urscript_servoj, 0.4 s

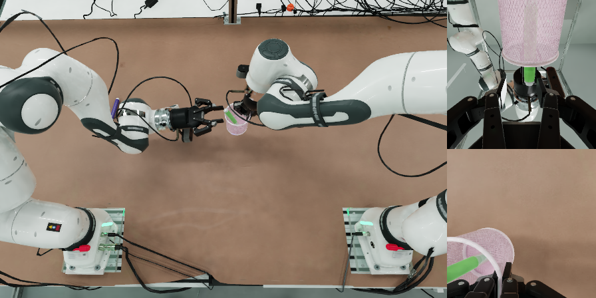R joints 24 16 28 -117 -5 135 55, 373 -49 177, 1 10 -100, -3 -99 -10, 6. L joints -8 31 -18 -137 -114 89 -9, 360 51 224, -1 -97 25, 100 -1 1, 46. Camera -48 31 1044, 33 1 -95, 0 -100 -1
servoj([0.4150, 0.2808, 0.4896, -2.0412, -0.0948, 2.3600, 0.9664]) # right
rq_move(236) # right
servoj([-0.1371, 0.5341, -0.3224, -2.3925, -1.9885, 1.5486, -0.1498]) # left
rq_move(123) # left

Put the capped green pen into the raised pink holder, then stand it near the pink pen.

servoj([0.2994, 0.1613, 0.4781, -2.1826, 0.0084, 2.3925, 0.7701]) # right
rq_move(254) # right
servoj([-0.0511, 0.4032, -0.2842, -2.5022, -1.9052, 1.4777, -0.2120]) # left
rq_move(124) # left
